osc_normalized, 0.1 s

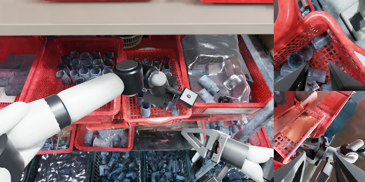R 339 -50 130, 57 78 -26, -32 50 80, 49. L 467 -15 69, 1 -35 -94, -82 54 -20, 35. Camera 139 92 600, 58 -2 -81, -2 -100 1

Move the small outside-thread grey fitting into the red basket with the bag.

[-0.009, 0.012, 0.001, 0.027, 0.066, 0.007, -0.11, 0.007, 0.012, -0.010, 0.016, 0.023, 0.116, 0.23]
